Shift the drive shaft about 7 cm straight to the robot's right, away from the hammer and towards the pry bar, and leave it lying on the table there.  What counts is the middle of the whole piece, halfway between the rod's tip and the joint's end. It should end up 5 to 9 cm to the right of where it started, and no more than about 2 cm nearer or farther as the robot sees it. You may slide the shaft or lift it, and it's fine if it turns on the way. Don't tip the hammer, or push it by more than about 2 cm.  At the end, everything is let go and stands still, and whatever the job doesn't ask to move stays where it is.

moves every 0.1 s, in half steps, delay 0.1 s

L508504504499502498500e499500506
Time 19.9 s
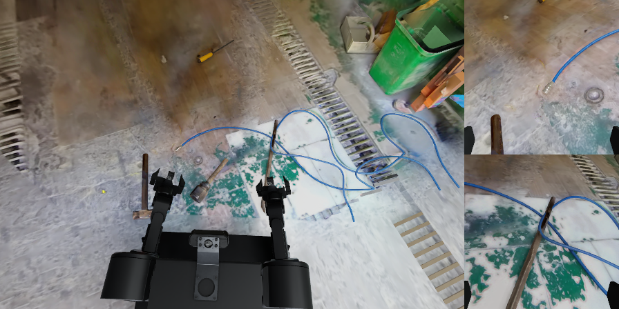C564 R549786357505540591596472507099e564776237 L432783362502538593593533485099e406775244

L534514512492506493500e497500525
L566534520483514488500e490498550
L595548529474522489500e484492578
L601564527467524493500e477486595
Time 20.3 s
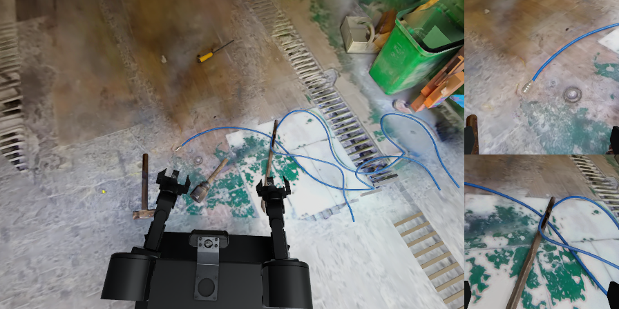C564 R549786357505540591596472507099e564776237 L441787363511545589594523476099e406775250

L605578516460526493500e476478607
L597594499451528502500e476470611
L573602487448526512500e476462614
L544604479448522517500e478454610
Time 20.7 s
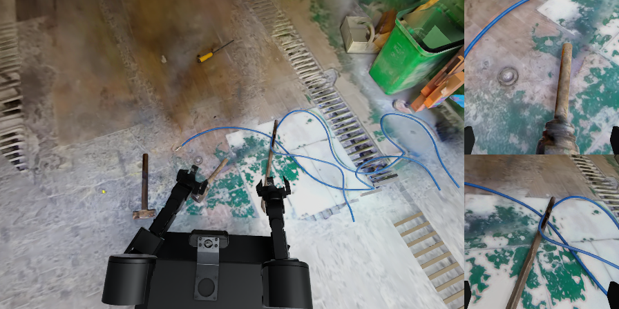C564 R549786357505540591596472507099e564776237 L463802364529568567589506455099e402771269

L511602472448518524500e480450603
L477594470452512529500e482448592
L452582474457506533500e482448579
L440564480466502531500e486454564
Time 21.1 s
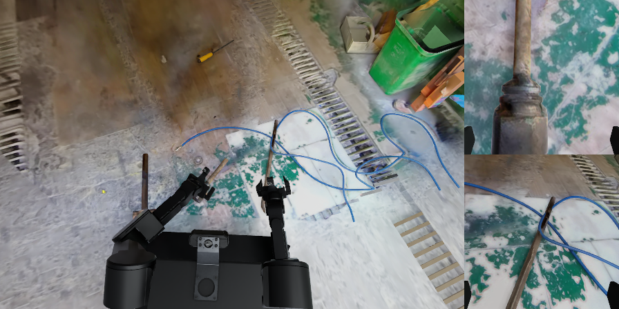C564 R549786357505540591596472507099e564776237 L468820357526590534583497445099e399762288

L443544488475500524500e491464547
L456526496485500517500e492476529
L471514502493500510500e495488514
L484506505
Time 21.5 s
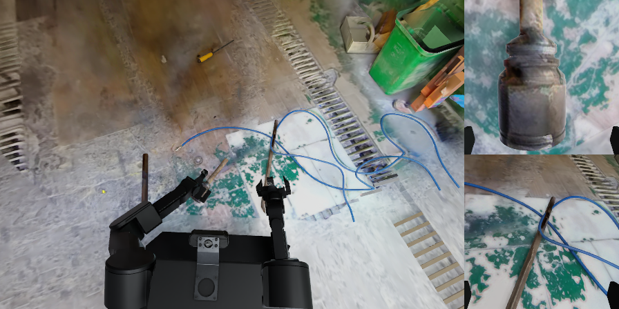C564 R549786357505540591596472507099e564776237 L461828354515597519583499444099e397757296

L488502504
L491500504
L491500504
L491500504
L492500503
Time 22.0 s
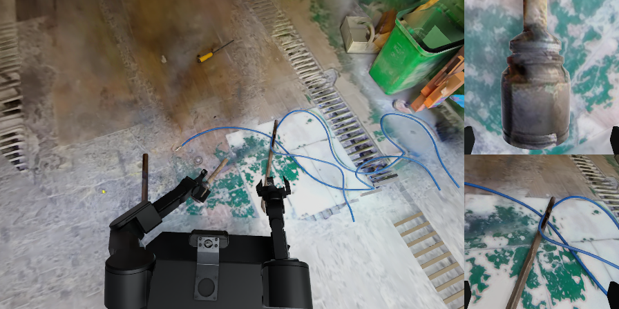C564 R549786357505540591596472507099e564776237 L460828354514597519583499445099e397756297

L494502502
L496502501
L496500501
hold
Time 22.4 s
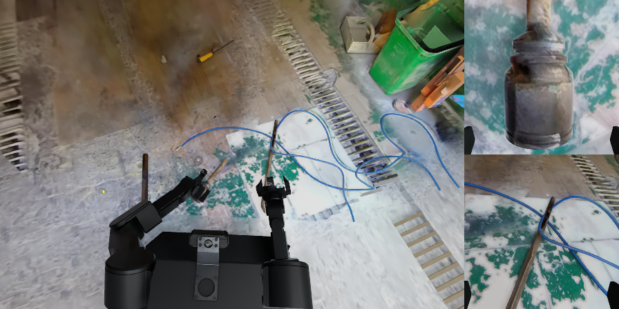C564 R549786357505540591596472507099e564776237 L460828354513597518583500445099e397756297

hold
hold
hold
L506522508
L509546516
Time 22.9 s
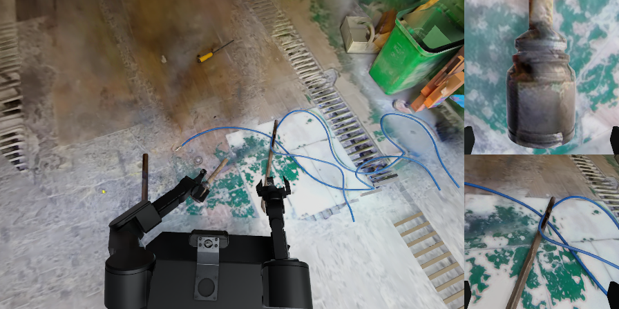C564 R549786357505540591596472507099e564776237 L459829354513597519583500444099e398756297

L509566516
L526566508499500498500
L526544501
L517536499
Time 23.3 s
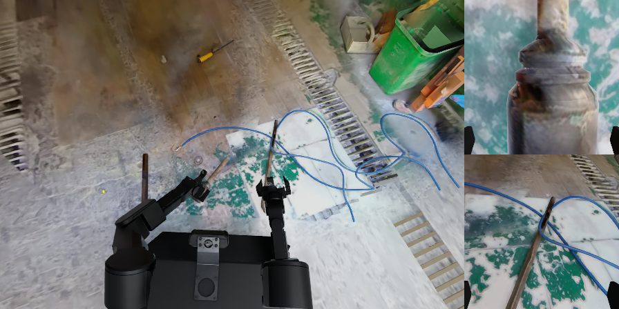C564 R549786357505540591596472507099e564776237 L459839357512597520583500445099e403757299

L516532505
L522532503
L526526501
L523522500
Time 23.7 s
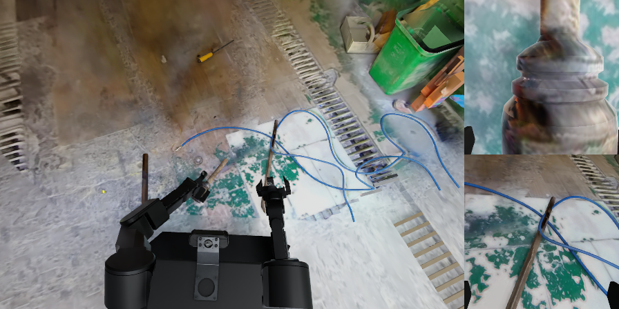C564 R549786357505540591596472507099e564776237 L458845358512597519584501445099e406758300

L520516500
L522508499499500498460
L523502497500502497460
L516500501500500497460
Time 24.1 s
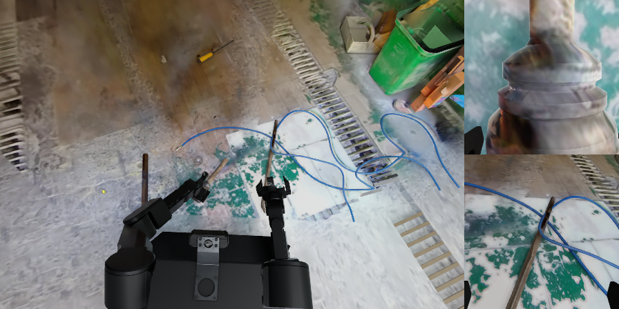C564 R549786357505540591596472507099e564776237 L460847358513597518583500444080e409758301

L508500501500498500460
L510500503500500500460
L508500501500500500460
L514490505
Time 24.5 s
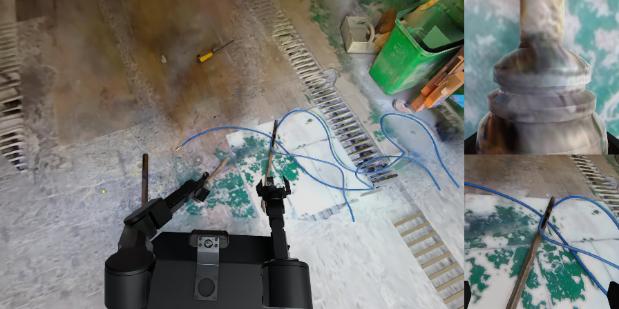C564 R549786357505540591596472507099e564776237 L461847358513597518583500444075e409759301

L518480507
L519480508
L516482508
L517482509
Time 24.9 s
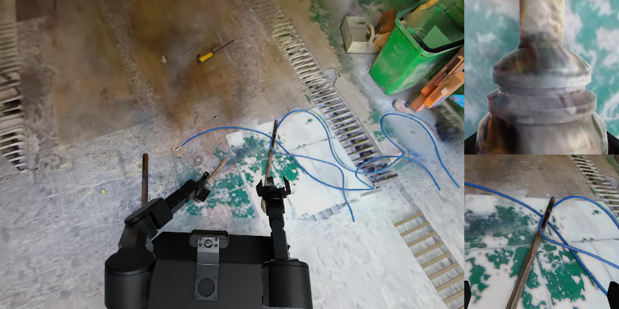C564 R549786357505540591596472507099e564776237 L461847358511598518584500445075e410759301

L516482508
L517484509
L517484509504502495490
L516484511504502495490
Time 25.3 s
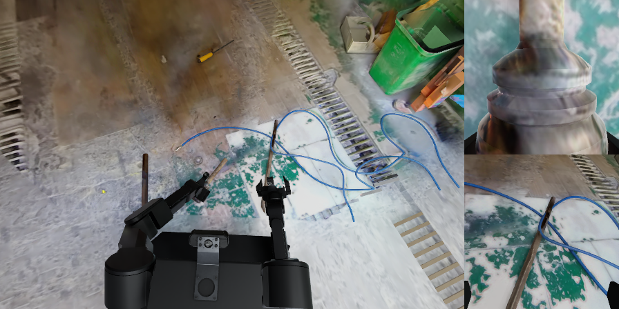C564 R549786357505540591596472507099e564776237 L460847357511598517584500445075e410759301

L516484511504502495490
L514484512
L513486510
L511486512
L507488512
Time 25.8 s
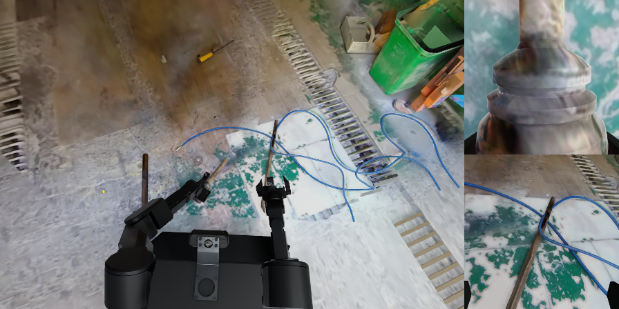C564 R549786357505540591596472507099e564776237 L461847357511598517583500445075e410759301

L504490512
L501492512
L500492510
L500492510
L500494510
L499494508
L499494508
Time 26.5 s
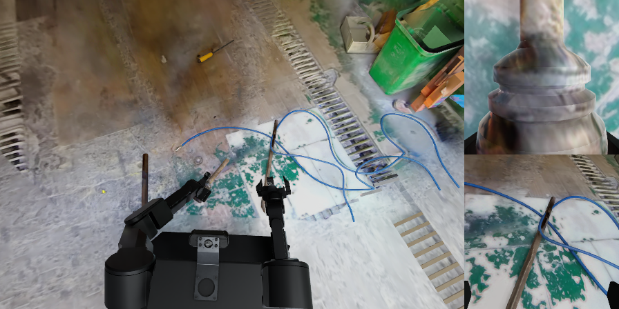C564 R549786357505540591596472507099e564776237 L462846358512598518583499444075e410759301

L498496507
L498498504
hold
hold
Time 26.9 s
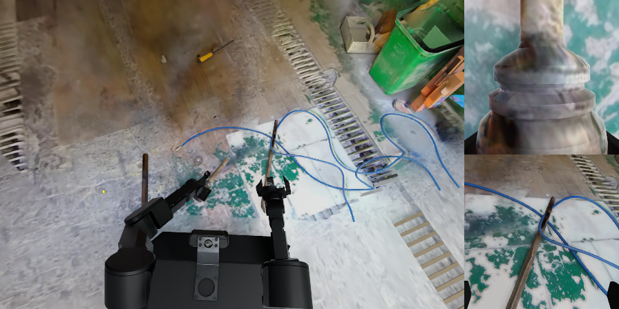C564 R549786357505540591596472507099e564776237 L462845359513598518583500444075e410758302

hold
L506500498
L516498498
L526498495
L538496494
L550498492
